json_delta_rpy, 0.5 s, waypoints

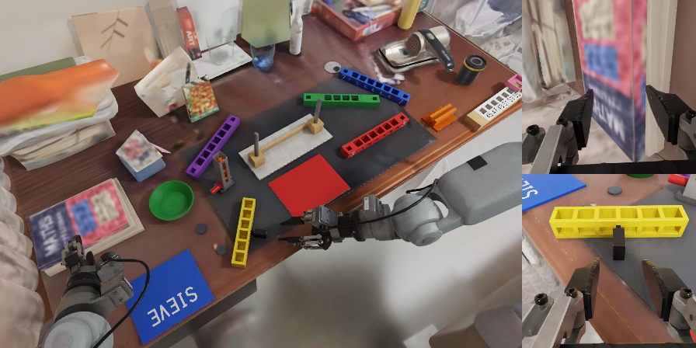R 480 133 47, 49 72 -50, 83 -56 0, 41. L 643 565 79, 84 10 -54, -54 -4 -84, 46. Camera 231 308 814, 47 -22 -86, -44 -90 -1

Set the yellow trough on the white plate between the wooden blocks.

{"right": {"position": {"x": 31.3, "y": 45.1, "z": -26.4}, "rotation": {"roll": 0.1, "pitch": 0.0, "yaw": -0.1}, "grip": 0.40}, "left": {"position": {"x": 0.2, "y": -0.1, "z": 0.2}, "rotation": {"roll": 0.0, "pitch": -0.2, "yaw": 0.0}}}
